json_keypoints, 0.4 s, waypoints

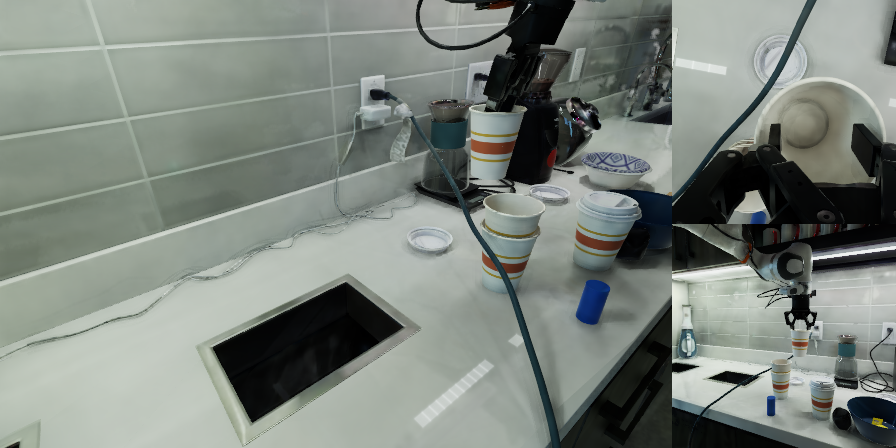R 707 173 271, 16 20 -97, 73 -69 -2, 53. Camera 97 429 397, 89 4 -46, 1 -100 -6
{"arm": {"points": [687.2, 149.4, 387.3, 680.5, 198.3, 272.0, 733.4, 148.3, 270.7]}}

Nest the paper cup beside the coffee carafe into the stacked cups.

{"arm": {"points": [619.5, 149.7, 391.7, 614.6, 196.8, 275.7, 666.9, 146.6, 275.7]}}
